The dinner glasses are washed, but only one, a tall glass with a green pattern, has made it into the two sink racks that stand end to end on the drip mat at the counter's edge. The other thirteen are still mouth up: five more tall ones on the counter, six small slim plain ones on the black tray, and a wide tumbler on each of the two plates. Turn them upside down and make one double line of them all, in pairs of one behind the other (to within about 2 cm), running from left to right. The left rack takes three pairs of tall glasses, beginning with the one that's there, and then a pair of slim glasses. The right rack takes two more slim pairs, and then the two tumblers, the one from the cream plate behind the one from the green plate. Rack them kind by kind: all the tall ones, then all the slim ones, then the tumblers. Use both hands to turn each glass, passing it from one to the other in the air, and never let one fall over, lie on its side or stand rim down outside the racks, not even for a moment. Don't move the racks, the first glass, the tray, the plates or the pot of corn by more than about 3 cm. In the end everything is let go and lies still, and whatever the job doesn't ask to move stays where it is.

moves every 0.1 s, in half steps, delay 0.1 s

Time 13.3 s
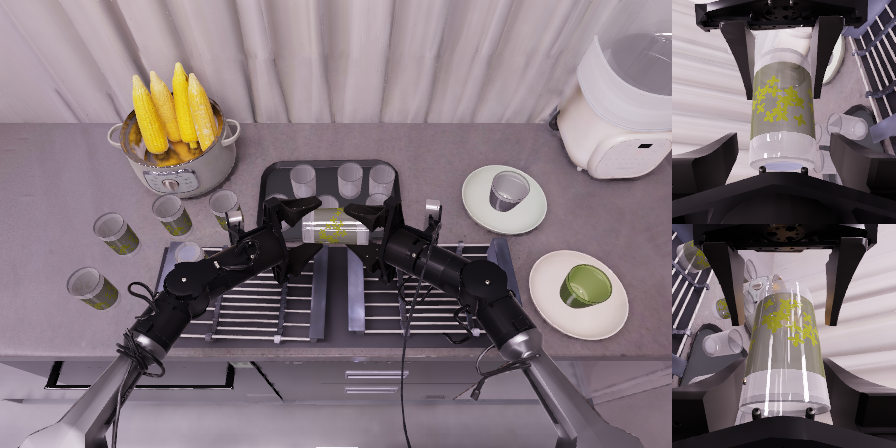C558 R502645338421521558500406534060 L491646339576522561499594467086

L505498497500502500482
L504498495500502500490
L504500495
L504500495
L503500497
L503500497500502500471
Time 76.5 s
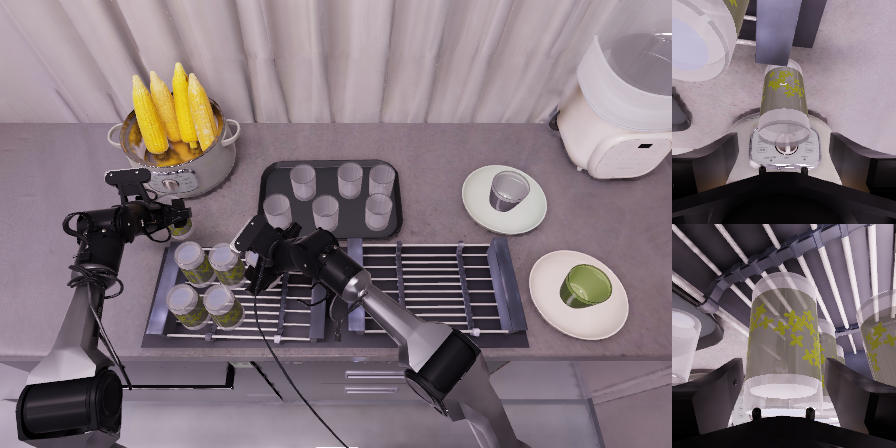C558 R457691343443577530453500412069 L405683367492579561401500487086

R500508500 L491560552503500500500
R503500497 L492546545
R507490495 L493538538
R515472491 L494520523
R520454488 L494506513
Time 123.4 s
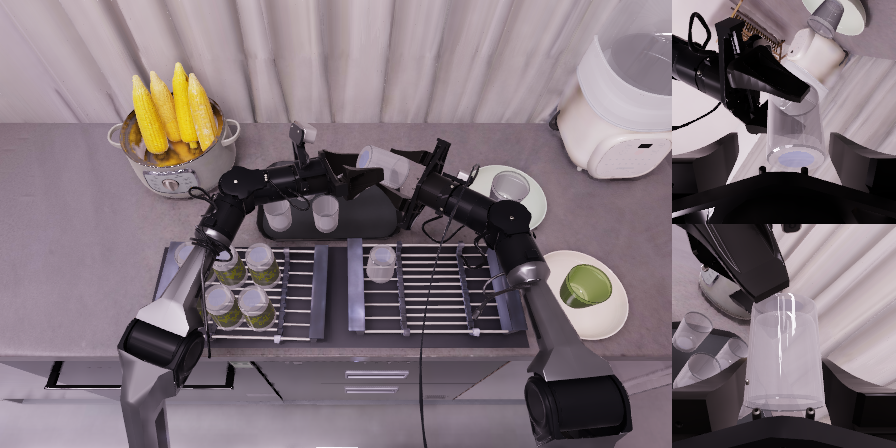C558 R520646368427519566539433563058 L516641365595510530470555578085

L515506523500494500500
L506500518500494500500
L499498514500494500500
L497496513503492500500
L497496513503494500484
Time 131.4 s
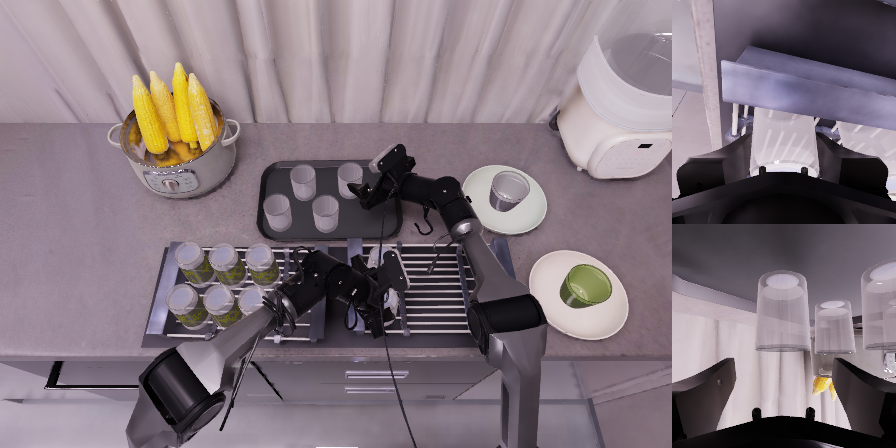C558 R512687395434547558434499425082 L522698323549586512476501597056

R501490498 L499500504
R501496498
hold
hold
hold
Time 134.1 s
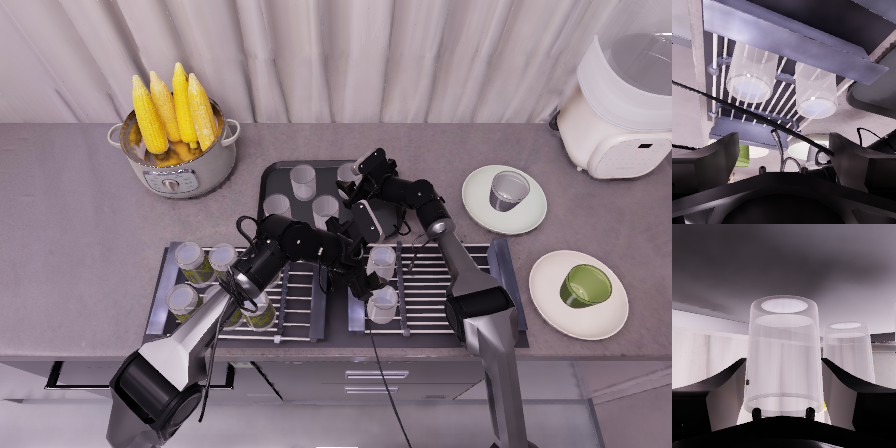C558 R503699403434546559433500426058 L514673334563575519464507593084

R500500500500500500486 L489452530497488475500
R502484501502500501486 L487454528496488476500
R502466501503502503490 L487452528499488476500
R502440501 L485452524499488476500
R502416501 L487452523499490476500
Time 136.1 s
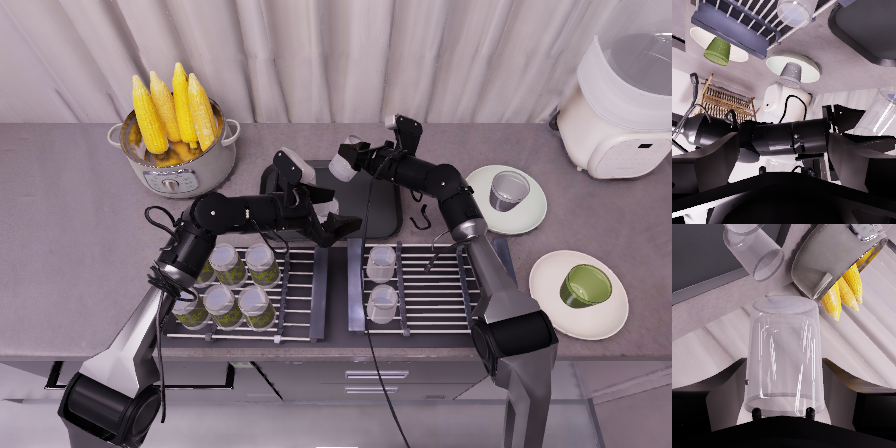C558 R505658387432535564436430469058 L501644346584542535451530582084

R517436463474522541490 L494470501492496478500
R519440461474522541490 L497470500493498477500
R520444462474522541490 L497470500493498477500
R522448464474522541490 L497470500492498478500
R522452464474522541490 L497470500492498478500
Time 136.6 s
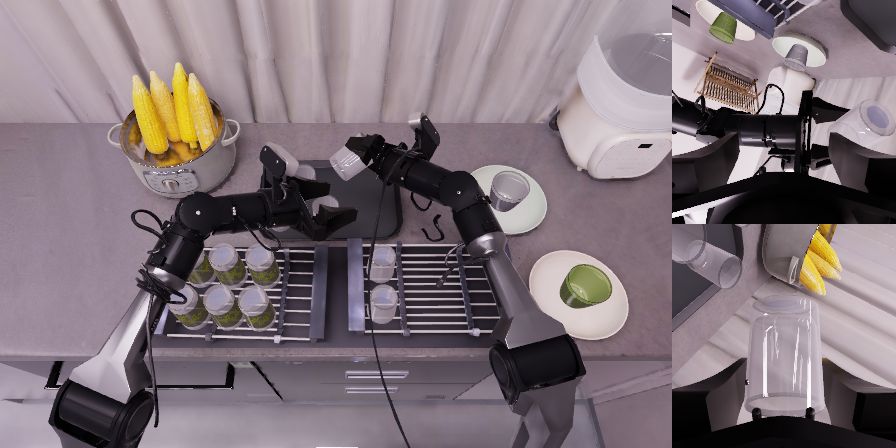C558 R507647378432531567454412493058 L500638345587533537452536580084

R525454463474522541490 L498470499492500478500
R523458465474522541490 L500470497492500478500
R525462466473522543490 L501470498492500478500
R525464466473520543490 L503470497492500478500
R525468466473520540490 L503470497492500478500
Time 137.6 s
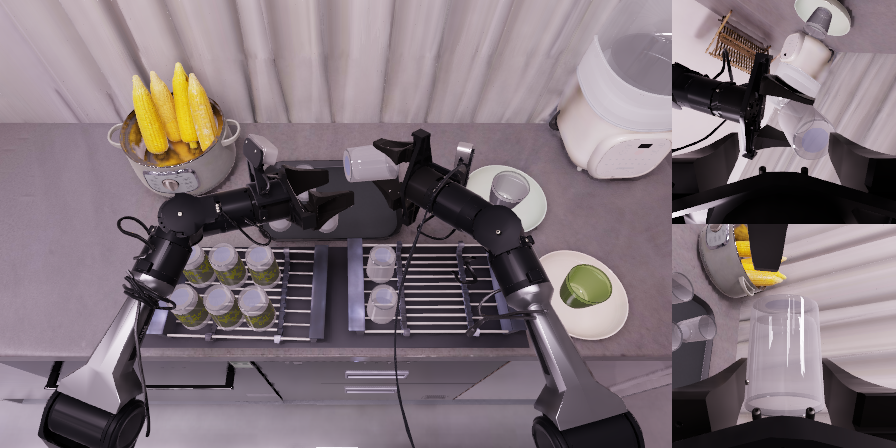C558 R514630358434521572508406534058 L500626344591516539458546578084

R526486477474518538490 L509472495492504478500
R524490483477516535490 L511474493491504480500
R522496492482514529490 L511476493492504481500
R520502501484514523490 L512482492493506484500
R518506507488512518490 L512486492494506485500
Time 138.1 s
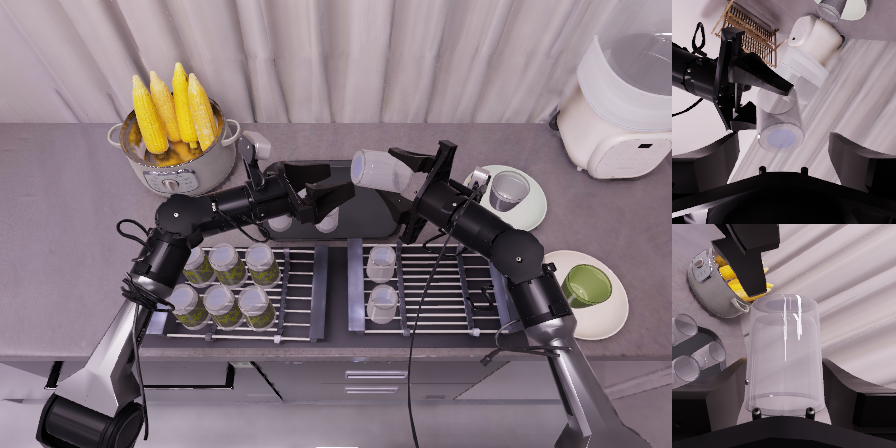C558 R517624349435516574531416545058 L500621343591509539462550577084

R517508511489512514490 L513490493493506487500
R516510513490510512490 L512490494494506488500
R514512514490510512490 L511492493493506489500
R516512515491512511490 L511492493493506489500
R513514519491510508490 L511492493493506489500
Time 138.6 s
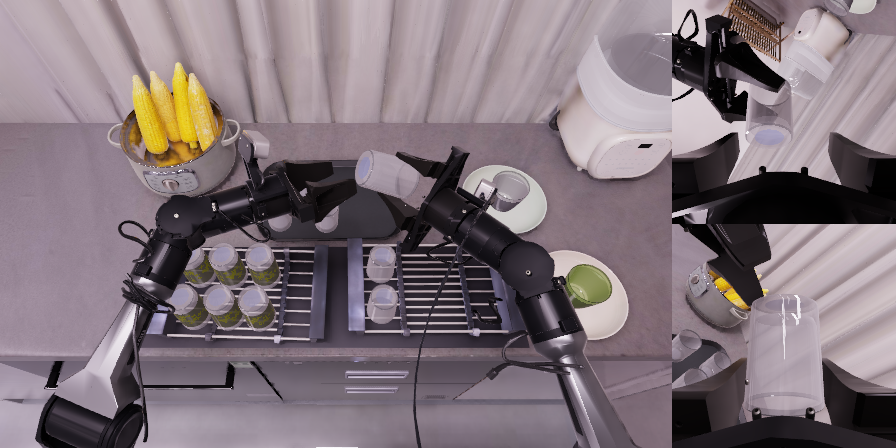C558 R518622346435514575540422548058 L501619343592506539463551577084

R511516524493510505490 L509494495493506489500
R509520528494508501490 L509496495493506489500
R507522529496508499490 L509498495493506492500
R507522529497508497490 L508500496493506492500
R507522529497506497490 L508502496493506492500
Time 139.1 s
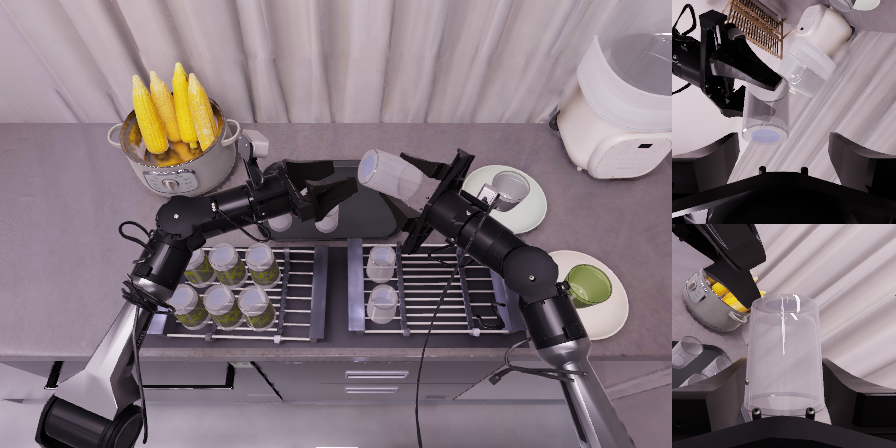C558 R519620345436513576543424549058 L501618342592504539464553577084

R505522525497506497490 L508502496495506493500
R502520520 L507506498497506497500
R503514515 L505508497
R499508507 L504508498
L502506501
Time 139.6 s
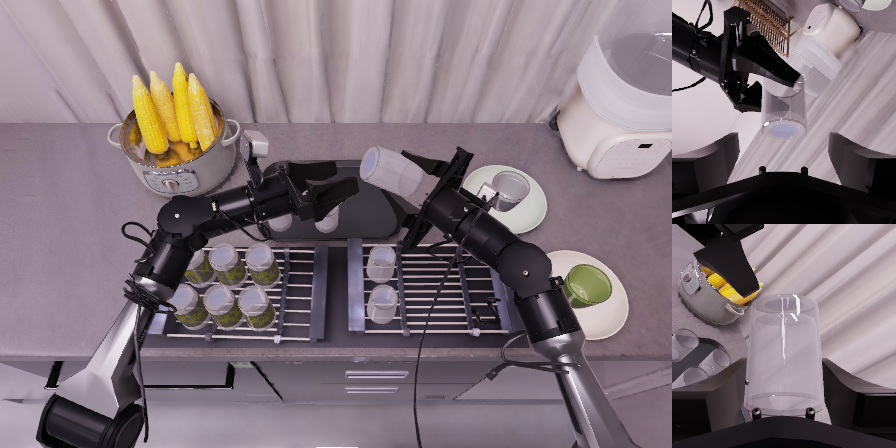C558 R520623349439515578544425549058 L502618342593503537468555577084

hold
hold
hold
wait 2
L527496511
L554494523
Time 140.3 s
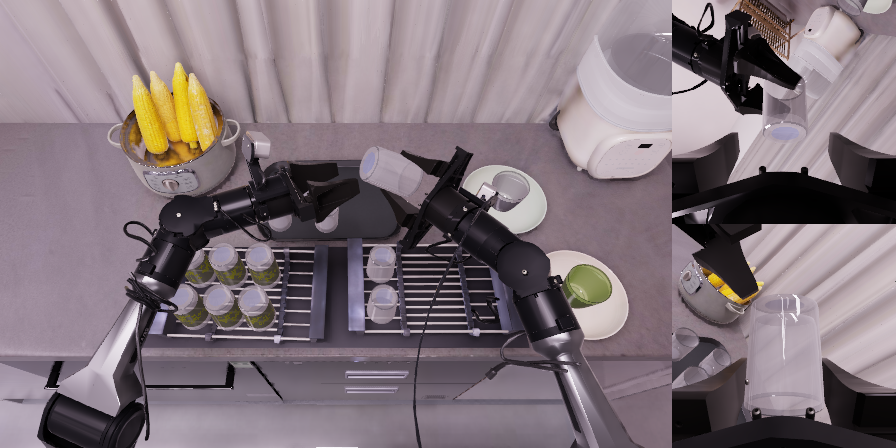C558 R520623349439515578544425549058 L503618342593503536468555577084

L564492529
L559496529
L542496524
L532494518501494498500
L517490511501494498500
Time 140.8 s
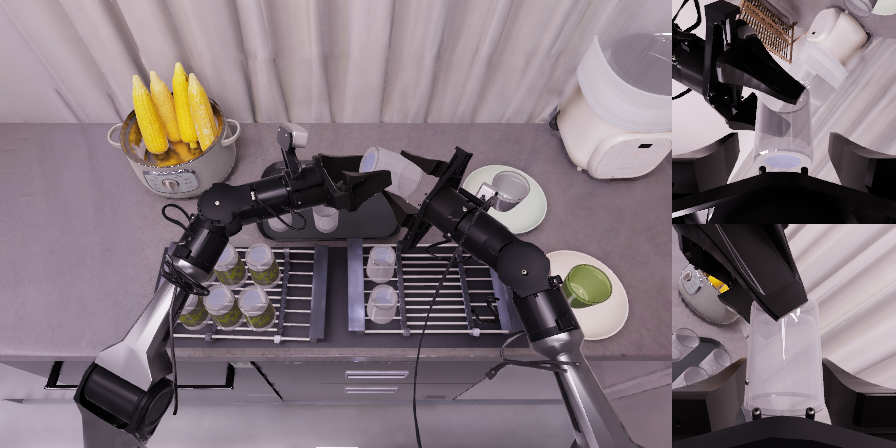C558 R520623349439515578544425549058 L514620347594504534469556577084

L505486507504494498500
L496484502504494498500
L494482501506494499500
L494482501506494499484
L494482501504496498484
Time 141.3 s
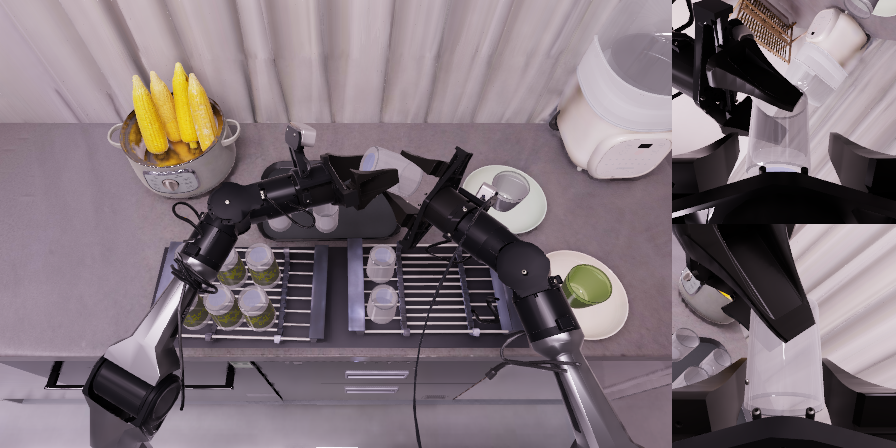C558 R520623349439515578544425549058 L516621348593504535469557576078

L494484498504496498491
L495484496
L495488496
L498494496
L500498497502500501472
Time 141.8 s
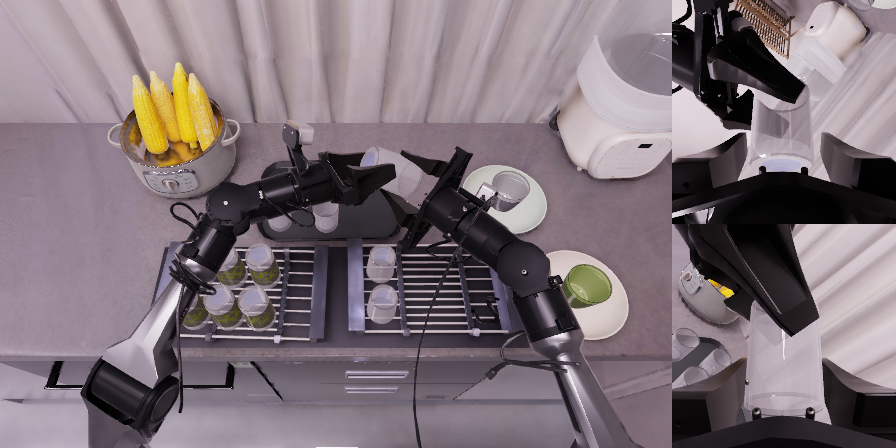C558 R520623349439515578544425549058 L516619348593502537468556576069

L500500500500500503472
L500502500499500502483
L500502500500500500487
L502502501500500500487
L502502501500500500487
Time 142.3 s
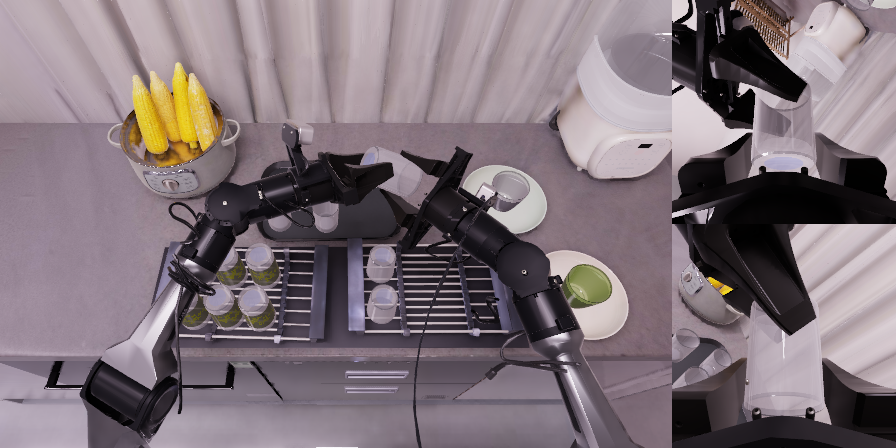C558 R519623349439515577544425549058 L516619348593503537468556576055

R500506500500498497526
R499514502498498496526
R500512500498498496518 L498494499501500498490
R501512498 L497484497501500496490
R511510486 L497484497
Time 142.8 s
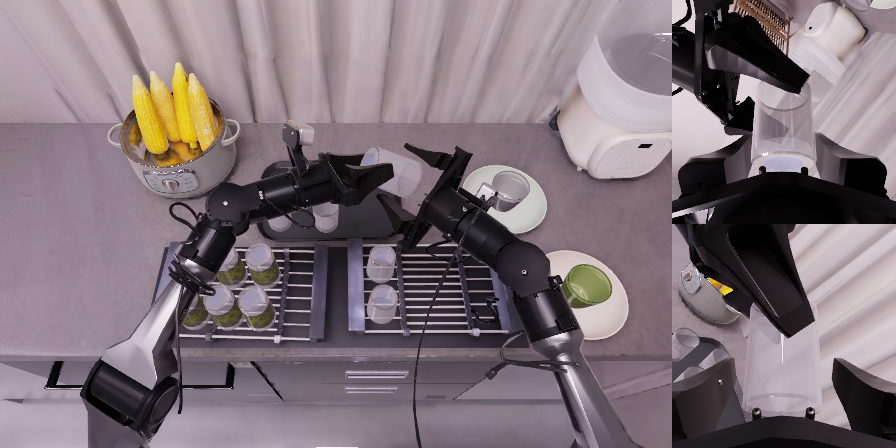C558 R520623349439515577544424549082 L516619348593503537467555577055

R521510474 L497484497
R538510453494498498500 L502498501503500503490
R546512440493496499500 L508514506508502509490
R533514452492496501500 L508514506508502509490
R528506469499494494500 L511530499509506518490
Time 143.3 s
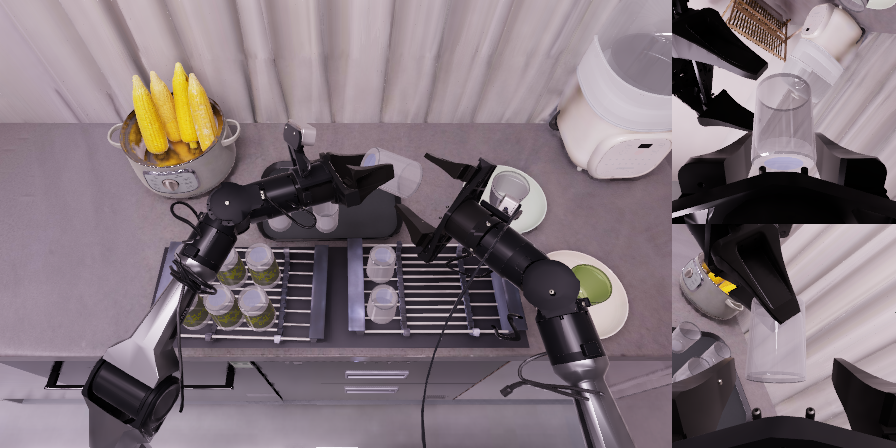C558 R528621340440514579544424547082 L516621349593506537465552578055

R527498483506492487500 L516542490510508526490
R527490499514490480500 L521554481514512534490
R522478505520488478500 L525562476515512538490
R514470514526486475500 L531562471515514538490
R508474522527486473500 L534560471515514538490
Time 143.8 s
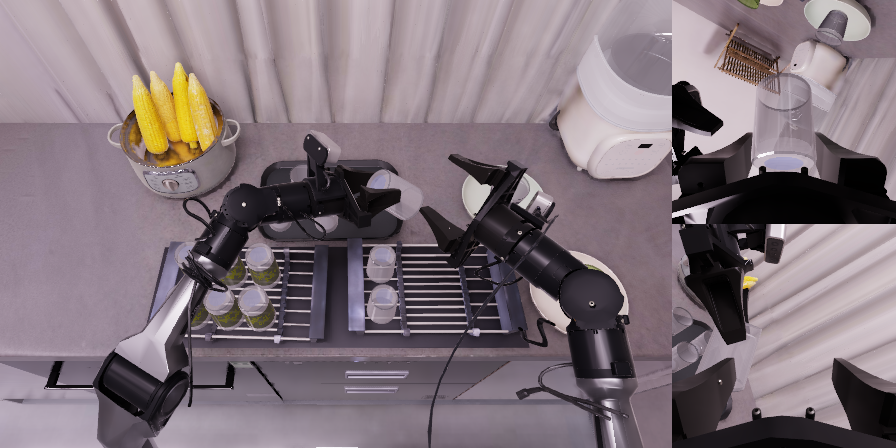C558 R534614337439510578532413536082 L521635345592526530462537585055

R499484530528484471500 L539554467515514535490
R495490532528484471500 L542550467515514535490
R490492531528482471500 L542548467515514533490
R487494528528480471500 L541546466515514533490
R481496523529478474500 L539546465515512533490
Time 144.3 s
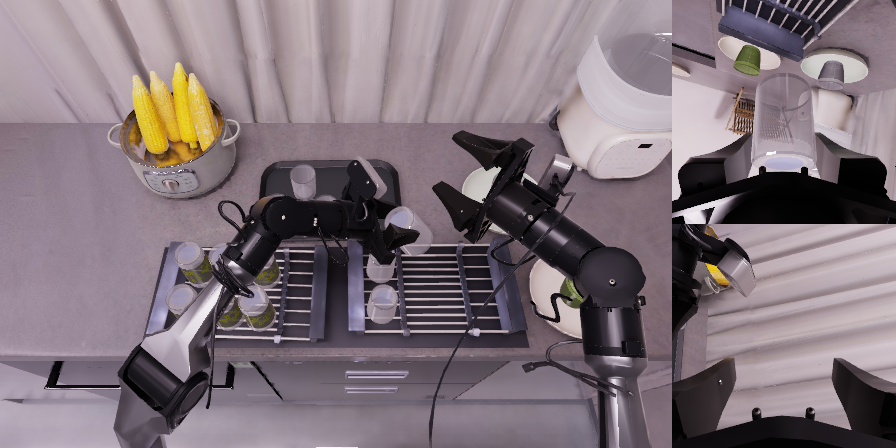C558 R535608341435505575509401515082 L529650337585549520468519593055

R478496518529476474500 L536546465515512533490
R471500513527474476500 L532550467515510533490
R468500510527472476500 L530552470513510531490
R474506507517478485500 L518532484512504520490
R472510503516478487500 L515534491510502519490
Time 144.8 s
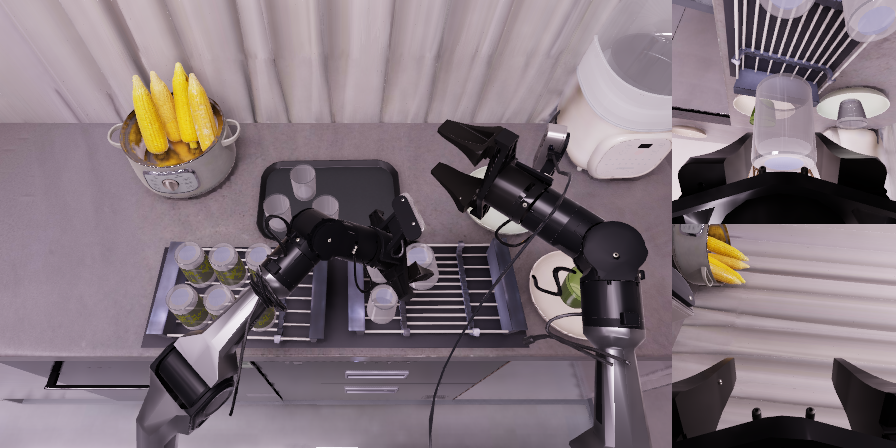C558 R532605343427503568490401494082 L536663328574566513477507597055

R466510501517476488500 L512542494510502519490
R464510499516476490500 L511540496509500518490
R460510498515474491500 L510552500509500518490
R457510496515474491500 L506560505507500516490
R454510493515472491500 L505568507509500518490
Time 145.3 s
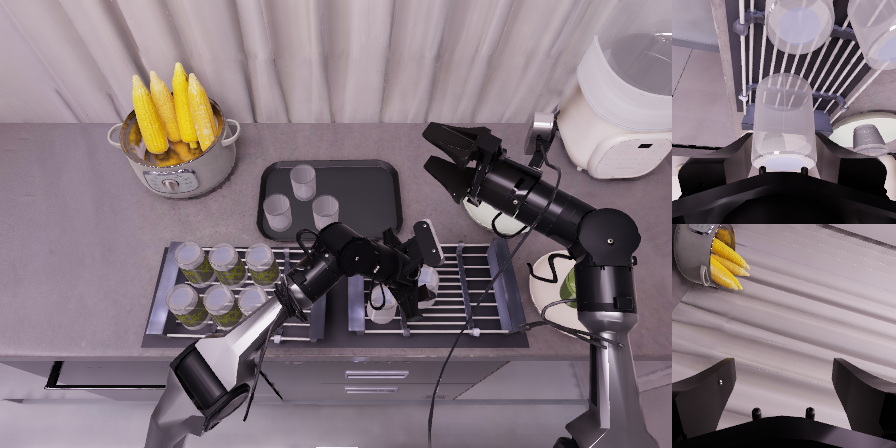C558 R527605344420503560479405477082 L538676323562578510482502598055

R464510494509478495500 L503546513510498510490
R461510491511476496500 L505538517510496503490
R456510490514476496500 L502530520510494498490
R452510489515474494500 L502528523511494496490
R464508491510478498500 L502510520509496495490
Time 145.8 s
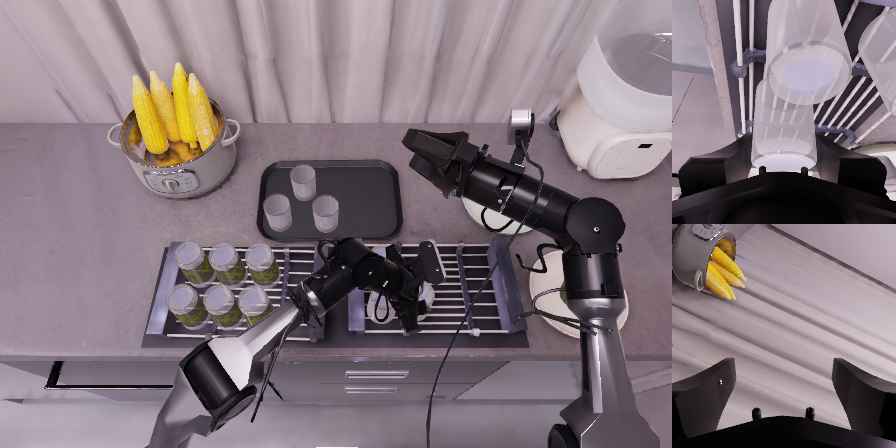C558 R521606343415503553474411463082 L538691323556582509483500599055

R466508491507480498500 L503500515508496493490
R469508490506482499500 L501496511507496495490
R468508489504482501500 L501500511505496497490
R470510489504482501500 L501498511505496497490
R472508490503482503500 L501498511505496497490
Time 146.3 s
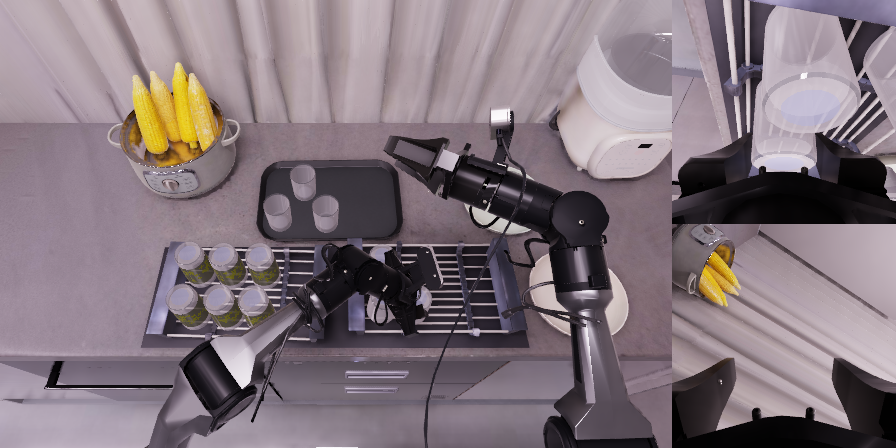C558 R516606342412503547473415454082 L538694323556582509484501599054

R474508491503482503500 L501500511
R473506489502482501500 L501502511504498498490
R475506490500484503500 L502500510
R480506489497486503500 L501498511
R485508490496488505500 L500496510
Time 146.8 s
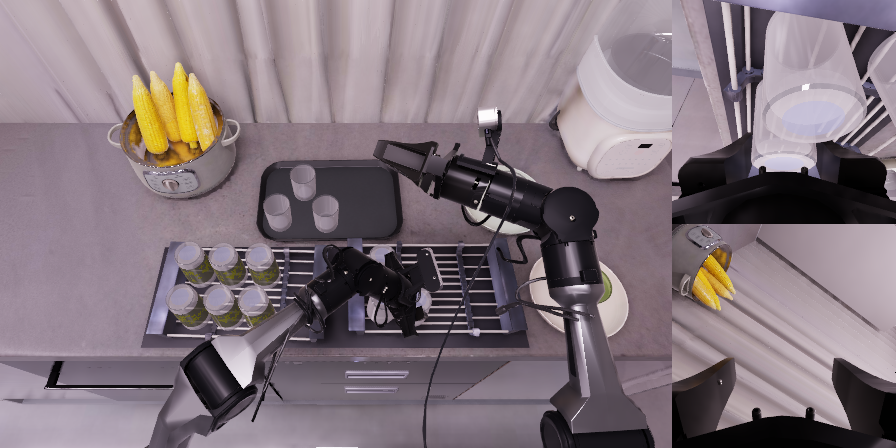C558 R513606341410503544473418449082 L539696322556582508484501599054

R488506493496488505500 L500498510
R489508494495488503500 L498498512
R489508494493488505500 L498496512
R489508494493490505500 L498496512
R492506494493492505500 L498496509
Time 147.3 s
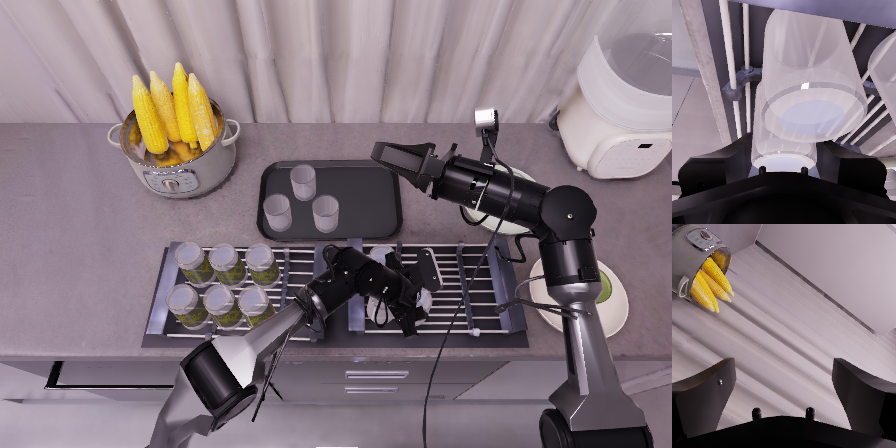C558 R512607341409503542474418449082 L539696323557582509484501599054

R495504496496494505500 L497498507
R497504497 L498498506
R497506500 L496498505
R499504502 L496498502
L496498502
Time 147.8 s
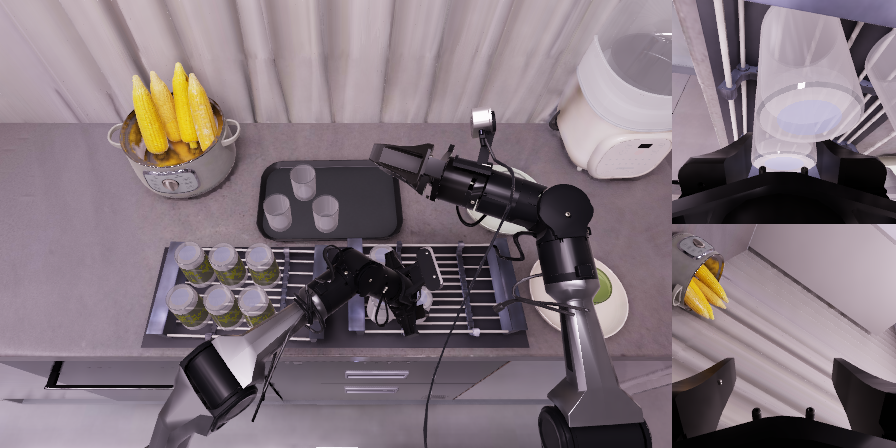C558 R512607340408501539477417450082 L539696323557581510483500599054

hold
hold
hold
L498498499500500500517
L498498499500500500517
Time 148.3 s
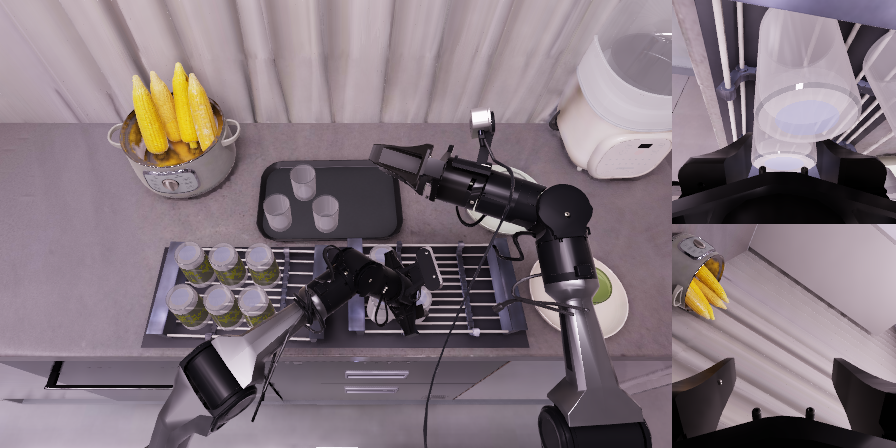C558 R511607340408501539477417450082 L539696324557582510483499599058

L500498500500500500512
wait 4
R503500500 L497494500
L494484498
L487464497
L483444496
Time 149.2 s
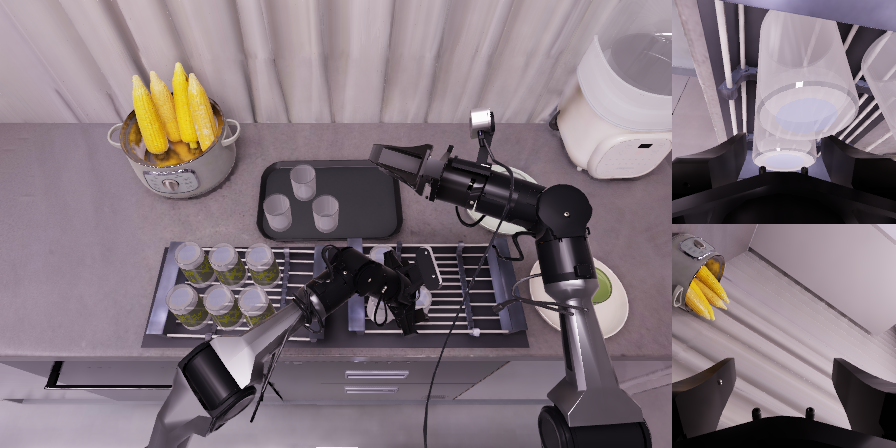C558 R511607341408501539477417450082 L538694323556582510483500599070

L468432510500492497500
R504500498 L454430525500484497500
L459446526501484498500
L451458538500478500500
R503496497 L445464546500474500500
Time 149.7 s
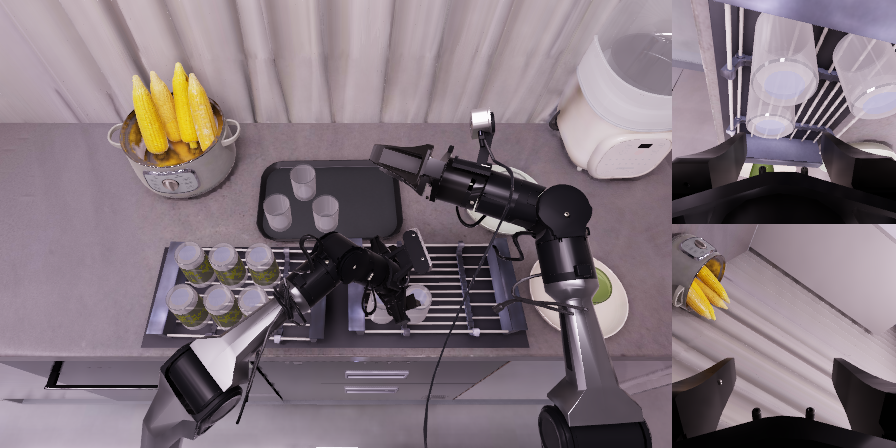C558 R512608341408502539477416450082 L530682328556581516474499597070

R503496497 L448468545500474497500
R503496497 L444474550501472498500
R500496497 L440484555501470498500
R500496497 L440494555500470500500
R500496497 L438500558500468500516
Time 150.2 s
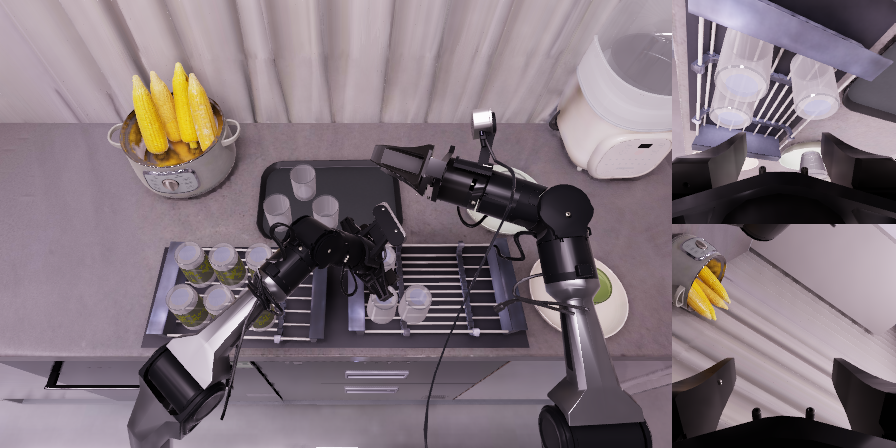C558 R512608341408502539477416450082 L518677337552581526456500590070

L435502561501468498516
L437502559501468498510
L434504560501468498500
L430508561503468500500
L432510558503470500500
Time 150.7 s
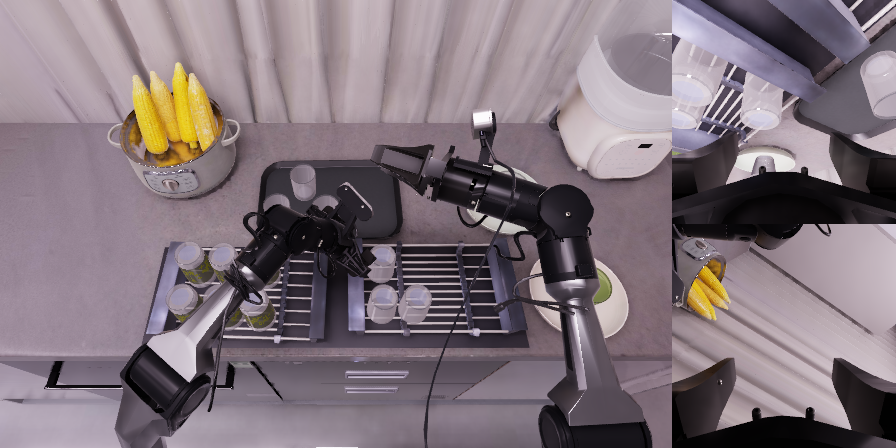C558 R512608341408502539477416450082 L504677348546581536437501578086

L431512557504470498500
L428512557504468498500
L429514553504470498500
R499500502 L426514553504468501500
R499500502 L423516551504468501500
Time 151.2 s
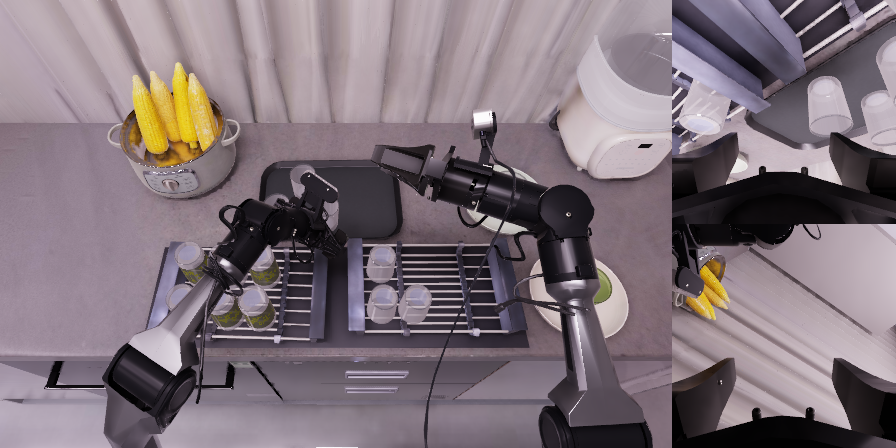C558 R512608341408502539477417450082 L490679357538581545422501563086

R497498500 L425516548504470501500
L421518547506470499500
L421518544506470499500
L425518542507472501500
L446512531506480502500
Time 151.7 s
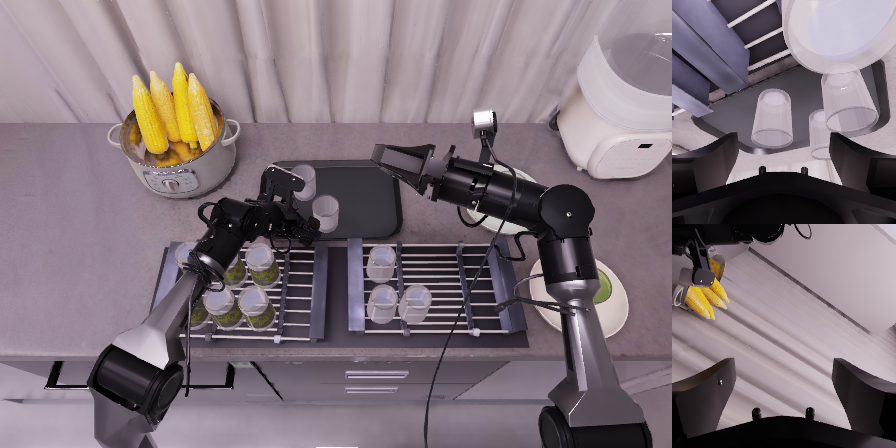C558 R512607340408501539477417450082 L474683364528581552411502545086

L455510527506484502500
R497502503 L460510524506486502500
R499502504 L460510524506486502500
L464510522506488502500
R502502504 L471508520505490504500
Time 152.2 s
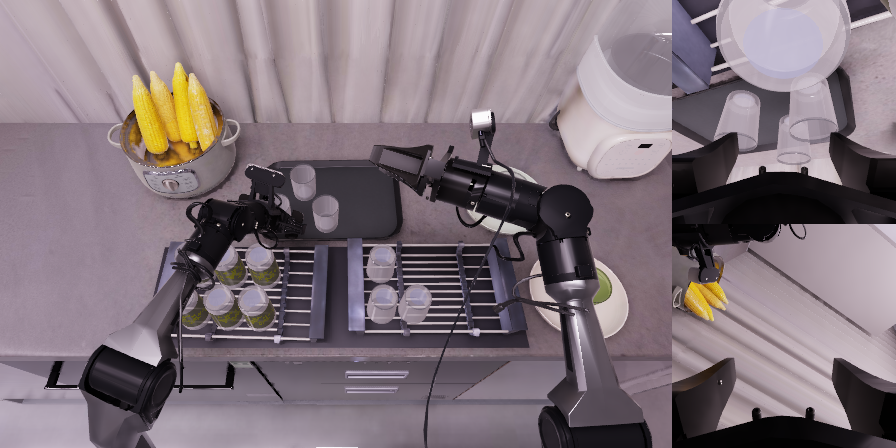C558 R511607340408501539478417449082 L466684367523580555407502535086

R502502504 L475506518505492504500
R500504503 L478506518505494504500
R500504503 L478508518505494504500
R500504503 L476508517505494504500
L479508516505494504500
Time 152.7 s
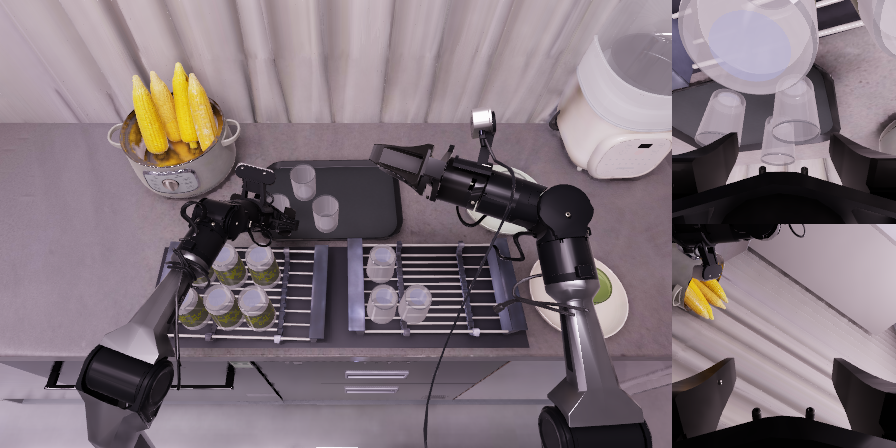C558 R512607340408501539478417449082 L462685368520580556405502531086

L486506514505496504500
L490506512505498504500
L494504511505500504500
L494504511505500504500
L494504511505500504500
L494504511505500504500
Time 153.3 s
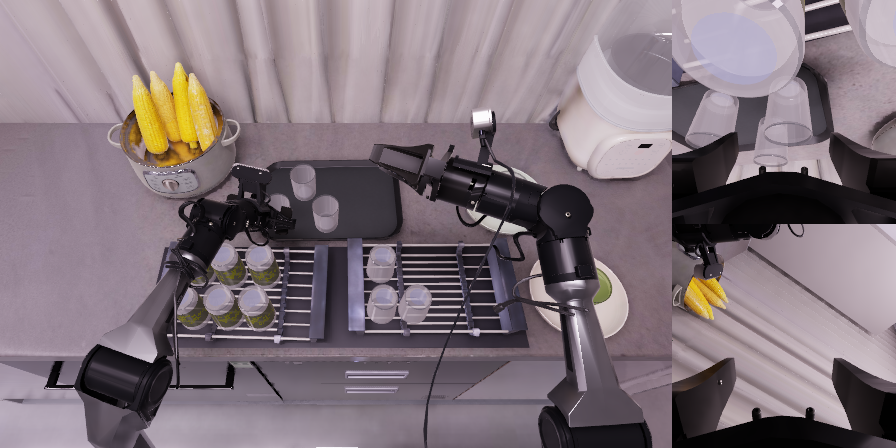C558 R512607340408501539478417450082 L461685369519580557404502529086

L495504509505500504500
L498504506
L500504503
hold
L503504500
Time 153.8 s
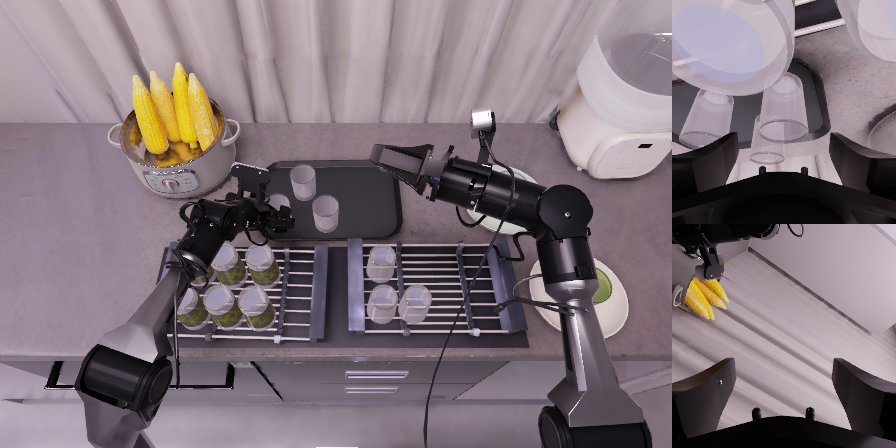C558 R512607340408501539477417450082 L460685370518579559404500529086

L503504500
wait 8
L505522519
L510544539
L511544540
L511540540
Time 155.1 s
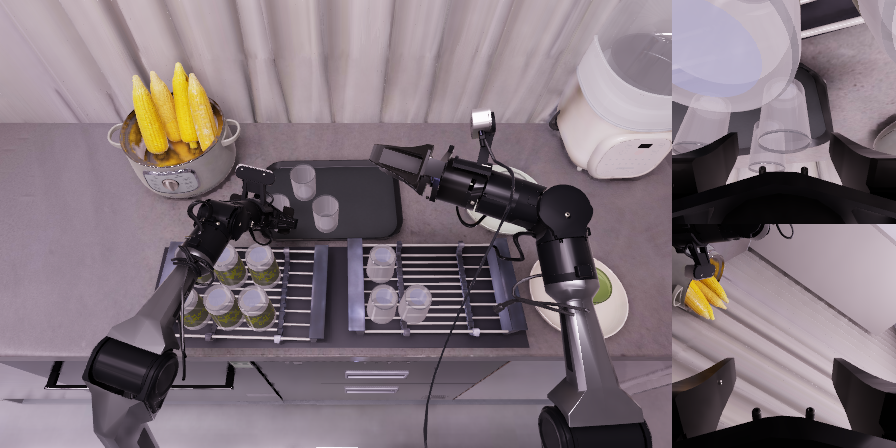C558 R512607340408501539477417450082 L461693374517580557404500529086

L511532540
L510522539507500498500
L508520532
L505504519
R500502500 L503490513
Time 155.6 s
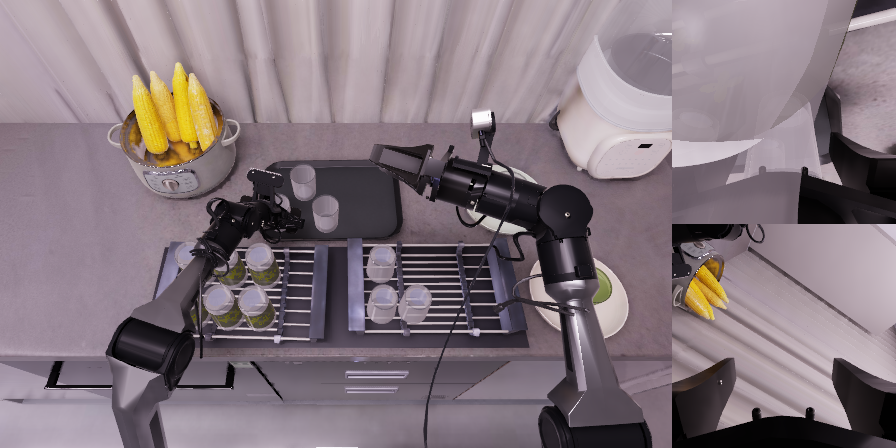C558 R512607340408501539477417450082 L463702379517580557404500529086

R500504500 L501480508504502498493
R501504498 L499476507504502498493
R501504498 L499478504503500500490
R503502497 L497482503501500498494
R503502497500498500500 L497486500501500498492
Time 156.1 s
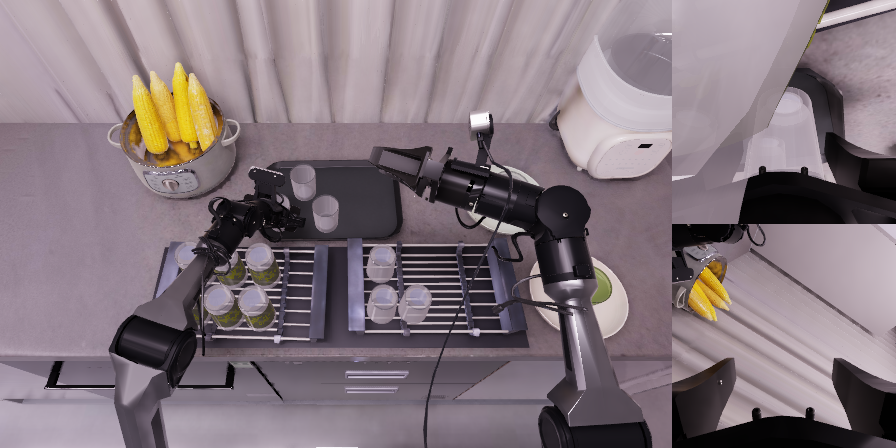C558 R512609341408502539477416450082 L464701381518579558404500530074

R504500495 L496490499500500500494
R504498495 L498492499500500500491
R504500495 L498492499500500500494
R503502493 L500492500501500498478
R503502493502496501500 L500494500501500498480
